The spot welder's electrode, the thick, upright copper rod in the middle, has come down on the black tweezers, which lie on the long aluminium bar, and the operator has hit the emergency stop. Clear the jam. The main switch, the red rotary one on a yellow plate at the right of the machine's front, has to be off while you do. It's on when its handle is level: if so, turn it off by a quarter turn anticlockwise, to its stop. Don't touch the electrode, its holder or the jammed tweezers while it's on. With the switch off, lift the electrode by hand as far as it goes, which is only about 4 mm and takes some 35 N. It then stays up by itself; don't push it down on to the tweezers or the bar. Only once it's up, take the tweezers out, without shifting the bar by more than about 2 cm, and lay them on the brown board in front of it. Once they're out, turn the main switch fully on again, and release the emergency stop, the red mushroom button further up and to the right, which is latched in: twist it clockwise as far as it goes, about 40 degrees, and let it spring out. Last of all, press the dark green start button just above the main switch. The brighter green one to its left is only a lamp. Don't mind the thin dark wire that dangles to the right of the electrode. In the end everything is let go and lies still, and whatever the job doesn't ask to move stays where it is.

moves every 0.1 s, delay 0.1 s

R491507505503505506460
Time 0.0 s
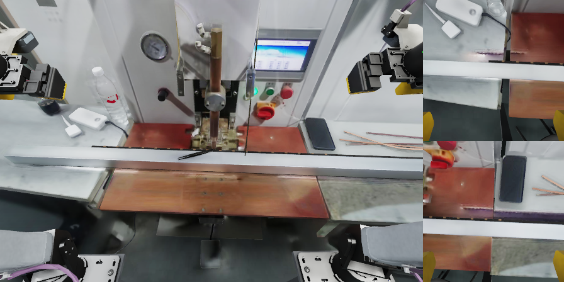C549 R587563338498588548600502501093 L409565334498589546600501502093

R482515510506510512460
R474520514510514517477
R471514519514516520495
R471508524518517521500
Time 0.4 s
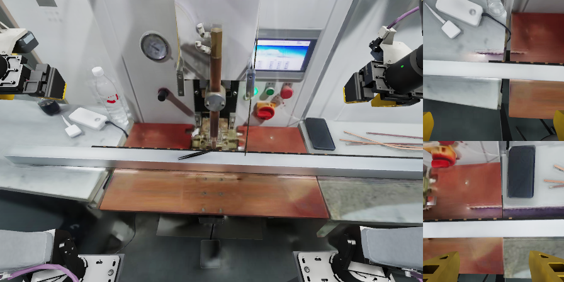C549 R583572339494588547599510492051 L409565334498589546600501502093

R471506527519518522500
R471507529519518523500
R471506529519519523500
R473505531519519523500
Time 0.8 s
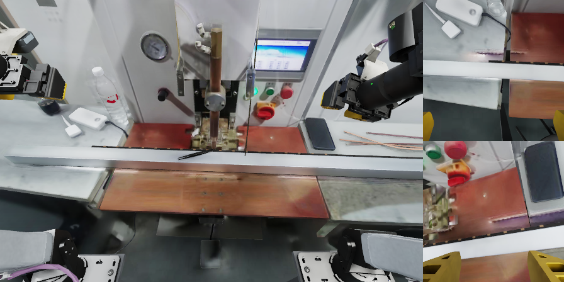C549 R574581343488581557593529478050 L409565334498589546600501502093

R474504531519519523500
R477503532520520523500
R479503532520521523500
R481501532521522522500
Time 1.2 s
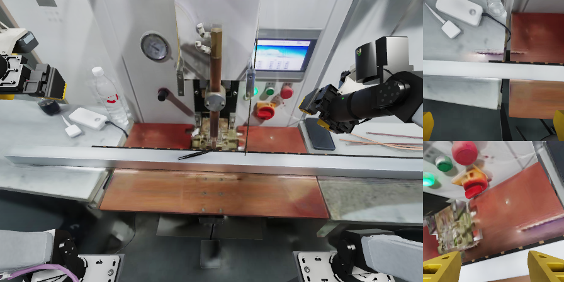C549 R565590348482573566580550467050 L409565334498589546600501502093

R482499533521522522500
R484499533522522522500
R485500534521522523500
R486504534520523523500
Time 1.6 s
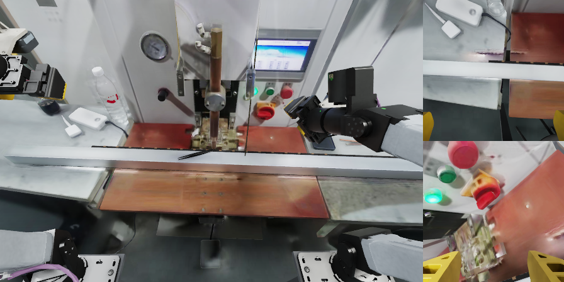C549 R558598354482561577563567461050 L409565334498589546600501502093

R487504534520523523500
R489503533521523524500
R491501532522523524500
R493501531523522525500
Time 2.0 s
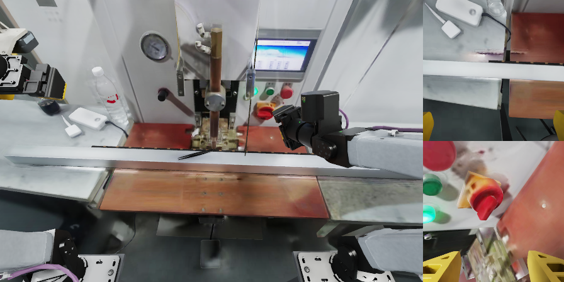C549 R553609361488552584542580457050 L409565334498589546600501502093

R493500530523522525500
R497490523520517519500
R499487521520516518500
R501487520519515517500
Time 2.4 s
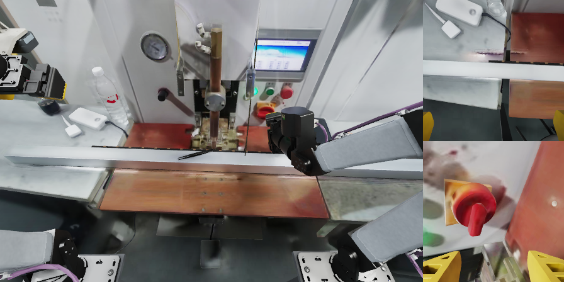C549 R550617368495541591520590460050 L409565334498589546600501502093

R500497517516514516500
R500496512512511512500
R501488512512508510500
R501485513511505507500
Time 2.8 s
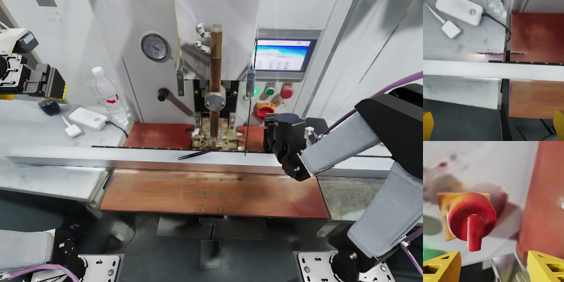C549 R549621371501534594506594466050 L409565334498589546600501502093

R500489514509504505500
R501491515507503504500
R500490516507503504500
R500491516506503503500
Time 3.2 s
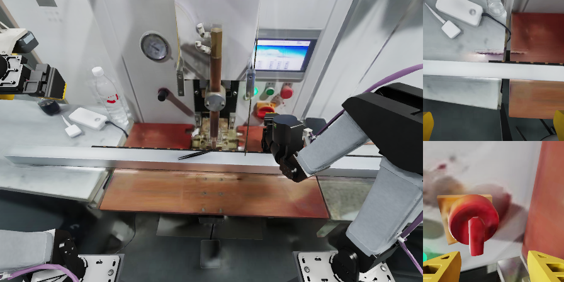C549 R549621373501531595503595469050 L409565334498589546600501502093

R501492516506503503500
R502490514506503503500
R503489511506503503500
R503487510506503503500
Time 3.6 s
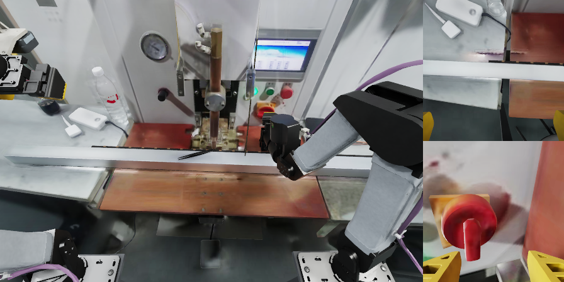C549 R548623375501531595502595469050 L409565334498589546600501502093

R503488509506503502500
R503488509506502502500
R503488509505502502500
R503489507505502502500
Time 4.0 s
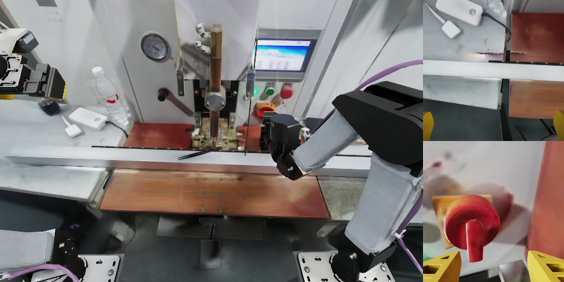C549 R548622376502529596501596471050 L409565334498589546600501502093

R502492505503502501500
R501497502
hold
hold
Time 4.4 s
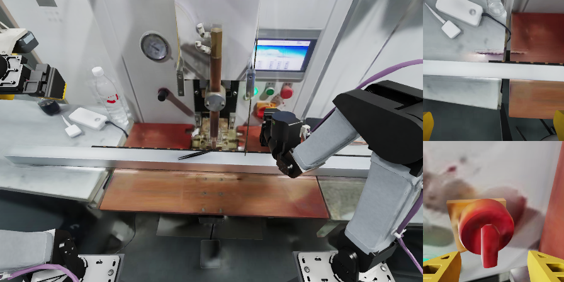C549 R549619378503526597500597474050 L409565334498589546600501502093

hold
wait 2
R499501503
R499502506
R499502509
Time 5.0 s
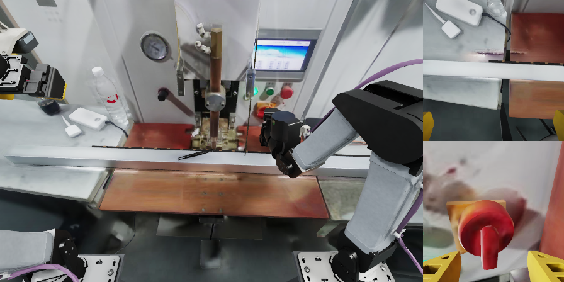C549 R549619378503525597499597475050 L409565334498589546600501502093

R499503509
R500503506
R500504506499499500493
R499505506498499499493
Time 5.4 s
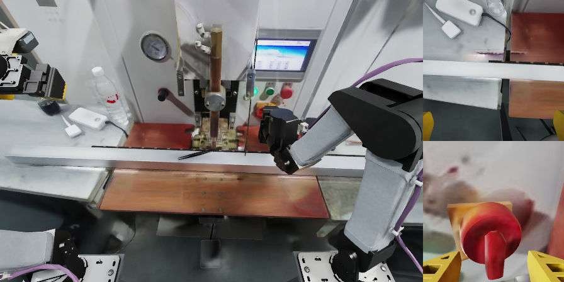C549 R549619381504524597499597476049 L409565334498589546600501502093

R499506505498498499487
R498504502498498499490
R498505502498498499494
R498505501498498499500
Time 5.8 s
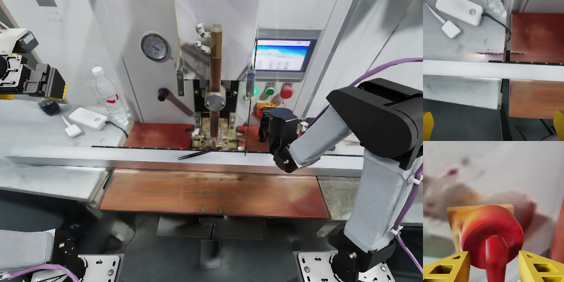C549 R549619382505524597498597476035 L409565334498589546600501502093

R498505501498498499500
R498505501498498499500
R498505501498498499474
R499505501498498499474
R499504500498498499487
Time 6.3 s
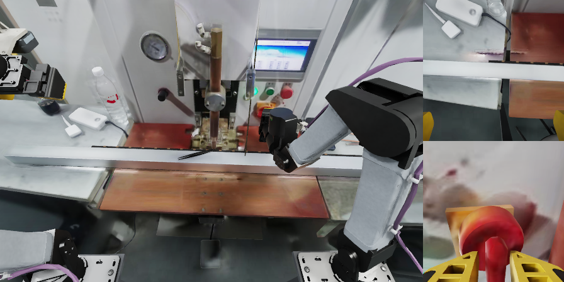C549 R549619383505524597498597476019 L409565334498589546600501502093

R499503500498498499492
R499503500498498499492
R499503500498498499492
R499503500497496487490
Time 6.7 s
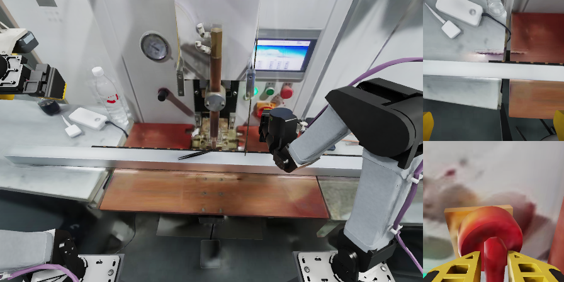C549 R549619383505524597498597476017 L409565334498589546600501502093

R499503500497493476490
R499503500496489459490
R499503500496486447490
R499503500495484438490
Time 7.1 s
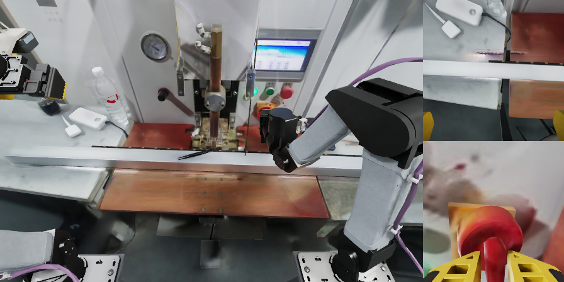C549 R549619382505524597519595475016 L409565334498589546600501502093

R499503500495482432490
R499502500495482430490
R499502500495481430490
R499501500496482435490
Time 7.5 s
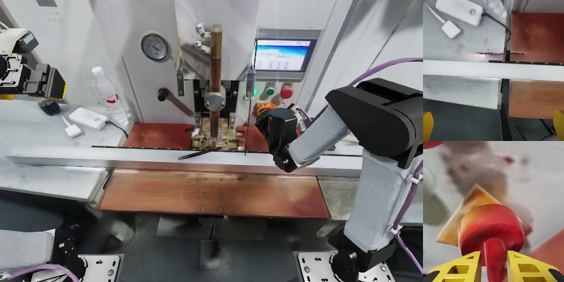C549 R549620382505525597571567479016 L409565334498589546600501502093

R498501500496483439490
R498501500496485448490
R498500500497487455490
R497500501497488462490
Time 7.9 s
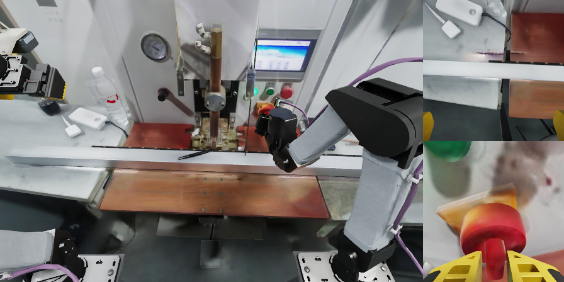C549 R550620382505525597597521489015 L409565334498589546600501502093

R497500501498490468490
R497500500498491473490
R497500500498491474490
R497500500498491475490
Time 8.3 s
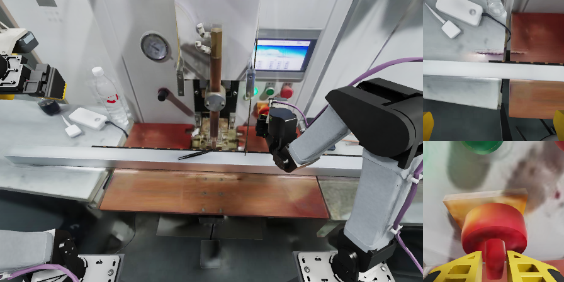C549 R550620382505525597600502494015 L409565334498589546600501502093

R497500500498492477490
R497500500499494487531
R497500501499496495530
R497500500499498502521
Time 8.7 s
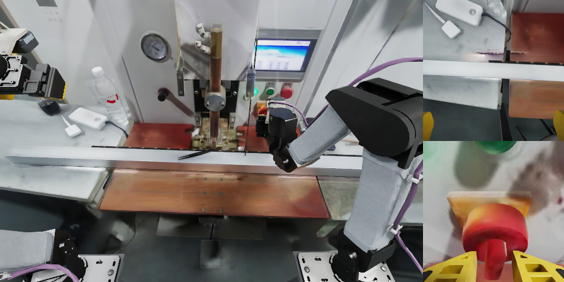C549 R550620383505525597600494496034 L409565334498589546600501502093

R497500499500500507500
R497501499499500507500
R497502498499500505500
R497502498499499504500
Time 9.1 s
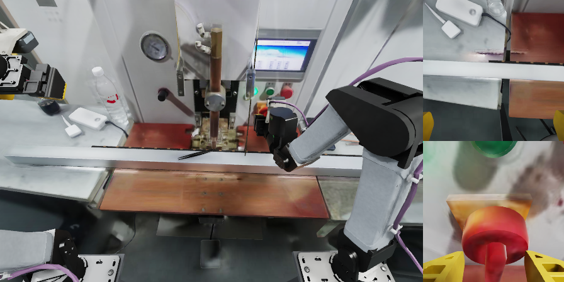C549 R550619383505525597600497496045 L409565334498589546600501502093

R497502498
R497502498
R497502498
R497502498
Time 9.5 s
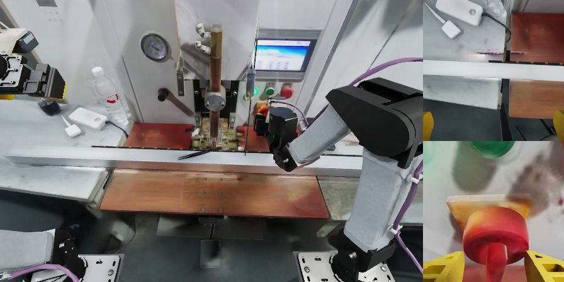C549 R550619383504525597600499496045 L409565334498589546600501502093

R498502498
R499501498
hold
hold
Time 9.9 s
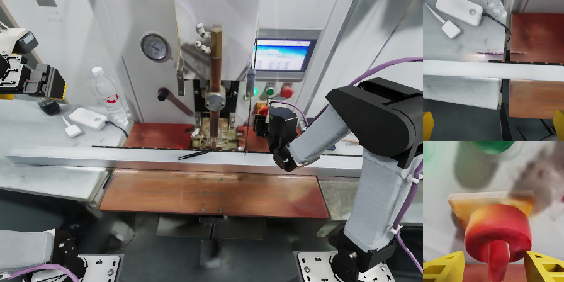C549 R549620383503526597600500497045 L409565334498589546600501502093

hold
hold
hold
R500496491500499499514 L511508504504506496500
R500494482500499500514 L523517508507512493500
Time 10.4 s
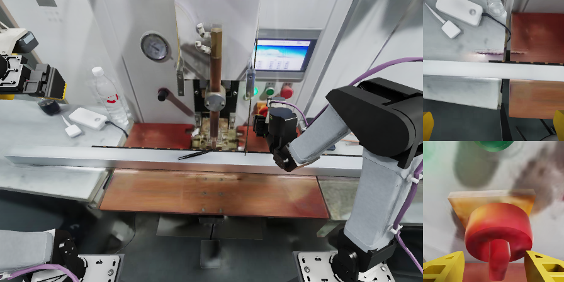C549 R549620383503526597600500497048 L409565334498589546600501502093

R500491475501492500508 L534522511511518490500
R498487473502485501500 L541515515516522488500
R494485474504479501500 L543509518520524487500
R493481476505476501500 L544507520522524486500
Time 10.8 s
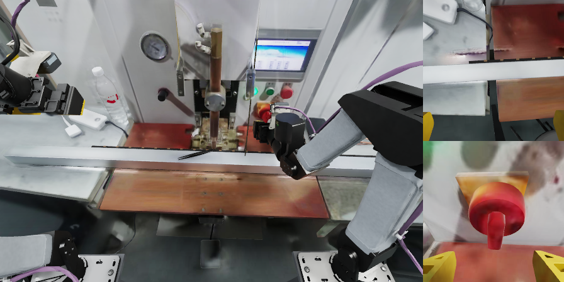C549 R550621375495530595600501505059 L416576335512587547599492489093

R490478477507474502500 L546508520522525486500
R486476477508472502500 L547507520522525486500
R483477475509472502500 L547504520522525486500
R482479474509471501500 L547503519522525486500
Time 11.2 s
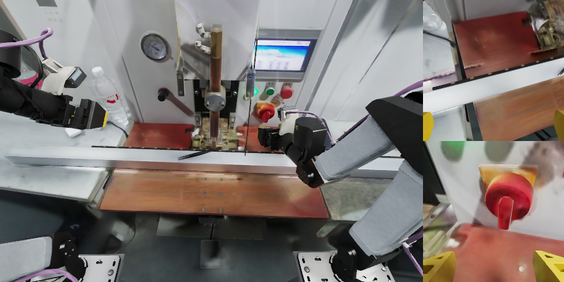C549 R549619367474530592597505526059 L428585338533579552593482469093

R480480473509471501500 L547502517523525485500
R480479473510471501500 L548501515523525485500
R477480473510471501500 L548500514523525485500
R476483472509471501500 L548498514523525485500
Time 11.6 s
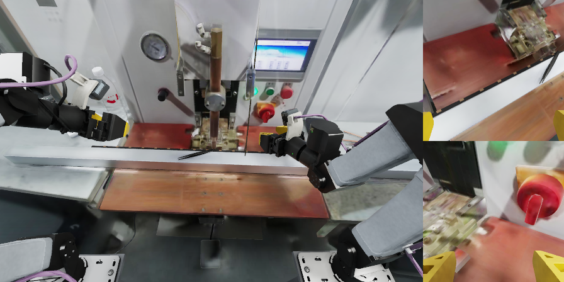C549 R546617360451527583587507549059 L440593342553566553582476448093

R474485474509471501500 L548500514522525484500
R473488474508471500500 L548502512521525484500
R472490476508471500500 L548501510522526484500
R472492479507472500500 L548498509522525484500
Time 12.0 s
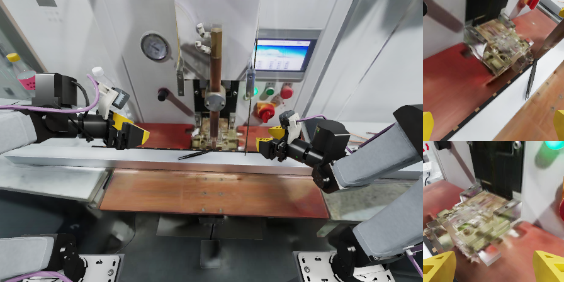C549 R539614353430522568571508570059 L453600345571552547566474429093

R471494484506472501500 L548496507522525483500
R470497489505472501500 L548495505522525483500
R469501491504472500500 L548493503521525483467
R469503490504472500500 L548492501521525483467
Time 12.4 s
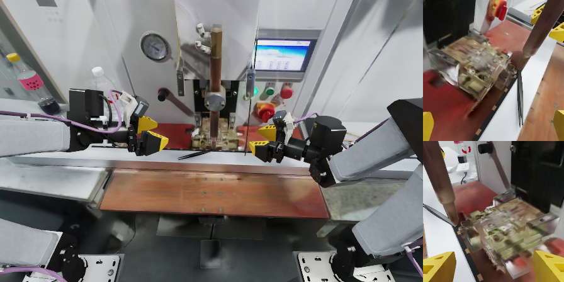C549 R531612350415518550552506585059 L467606348586536536545478414085

R467503489504472501500 L548489499521525482483
R467505490503471501500 L548488497520524482500
R468506491502472501500 L547484496520524483500
R469505492502472501500 L547479497521524483500
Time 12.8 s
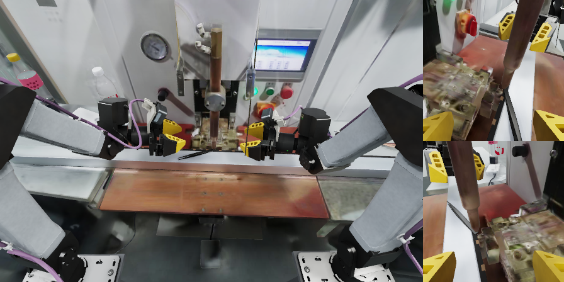C549 R522612350405515528529503596059 L482610348596520520523483404060

R466506491501479500500 L544474499518518486500
R466507491500486500500 L538476498514512490500
R469508492499492500500 L531479497509507494500
R480506496499496500500 L520484499506504496500
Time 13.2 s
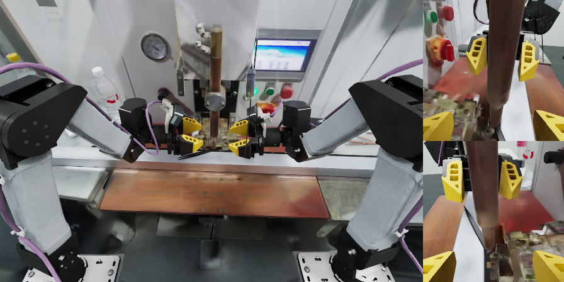C549 R512613348401514509510502600059 L495608348600508506507494400060

R484502503 L516491503504502497500
R484499507 L515496504
R483499508 L516497505
R484500507 L515496504
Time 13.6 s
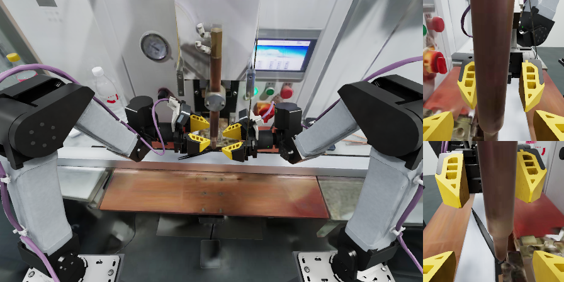C549 R507614346401514506506504600059 L500606347600505502502497400060

R486500508 L514495505
R487500508 L513495506
R486500507 L513496506
R486500507 L512497506
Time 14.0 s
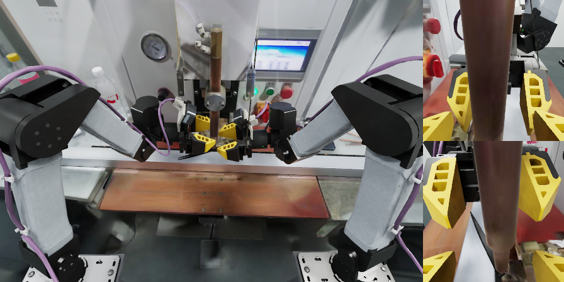C549 R504614347401515506506504600059 L504605347600505502502497400060

R489500507 L509497506
R493500507503501500500 L507497506
R495500507503501500500 L505496505
R495500506 L505496505
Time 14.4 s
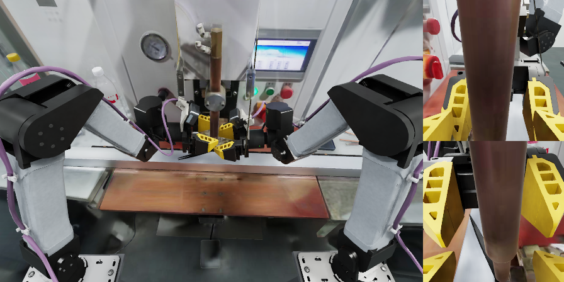C549 R502614347401515506506504600059 L505605347600505502502497400060

R496501506 L504497504
R496501505 L504497504
R496501504 L504497503
R497501502 L502498502
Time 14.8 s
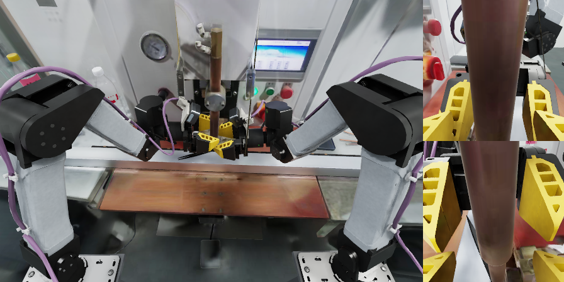C549 R502614348401515506507504600059 L506605348600505503503498400060

R498500501 L501498501
hold
hold
hold
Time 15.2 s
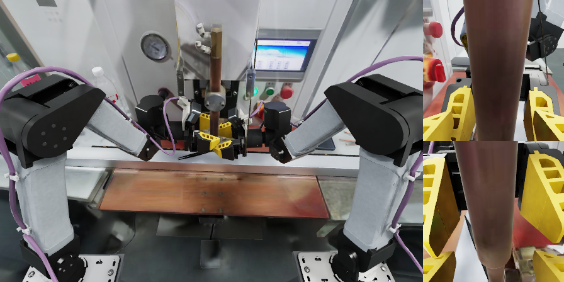C549 R501614348401515507507503600059 L506605348600504503503498400060

hold
hold
hold
R498500500500500500472 L498500499500500500471
